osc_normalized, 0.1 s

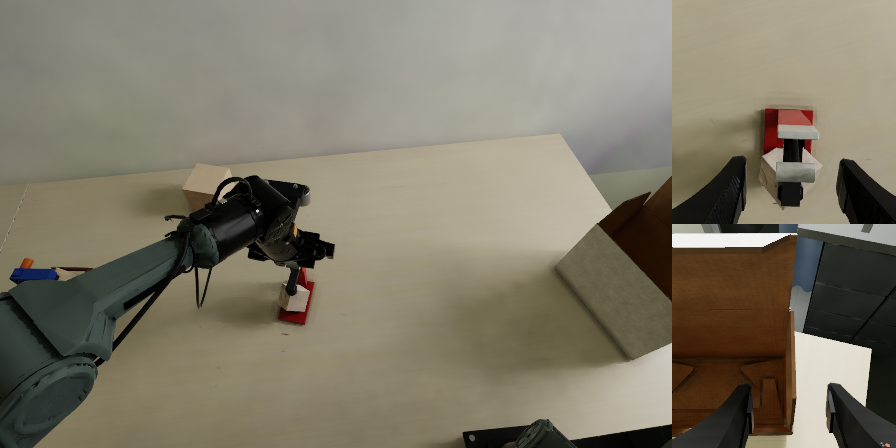R 158 -605 224, 19 -62 -76, -96 -28 -2, 45. L 342 13 147, 26 -7 -96, -26 -97 0, 51. Camera 4 -34 723, 57 -5 -82, -9 -100 0

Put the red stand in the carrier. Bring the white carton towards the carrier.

[0.000, 0.000, 0.000, 0.000, 0.000, 0.000, 0.09, 0.000, 0.000, 0.000, 0.000, 0.000, 0.000, -0.03]
